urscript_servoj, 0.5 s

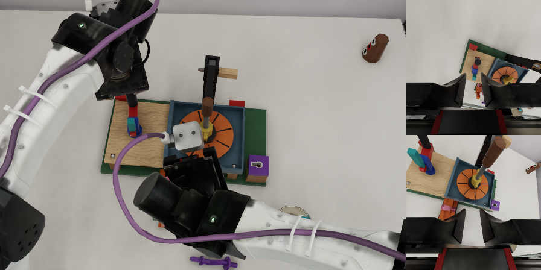R joints 65 98 70 -29 54 32, 275 -12 134, 86 -5 -51, 12 -95 28, 38. L joints -26 115 118 -70 -20 -38, 415 143 190, 48 13 -87, 27 -96 0, 40. Camera -12 22 863, 44 -4 -90, -1 -100 4
servoj([1.1404, 1.7180, 1.2263, -0.5058, 0.9402, 0.5601]) # right
rq_move(147) # right
servoj([-0.4588, 2.0026, 2.0532, -1.2147, -0.3419, -0.6612]) # left
rq_move(144) # left

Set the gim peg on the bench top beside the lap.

servoj([1.1830, 1.7682, 1.3841, -0.8382, 0.6849, 0.3398]) # right
rq_move(143) # right
servoj([-0.4600, 2.0159, 2.0620, -1.1981, -0.3434, -0.6583]) # left
rq_move(145) # left
